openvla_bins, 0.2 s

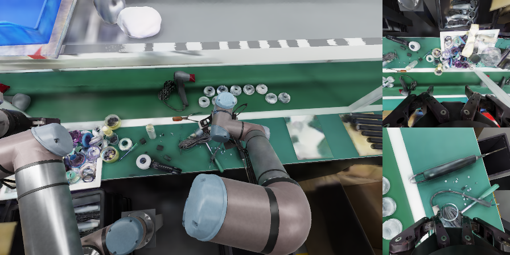R 124 21 975, -5 42 91, -21 88 -42, 49. L -500 -13 598, -11 -2 99, -99 5 -11, 87. Camera 968, 5 -42 -91

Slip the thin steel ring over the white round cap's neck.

87 125 110 128 128 129 25 128 128 128 128 128 128 255
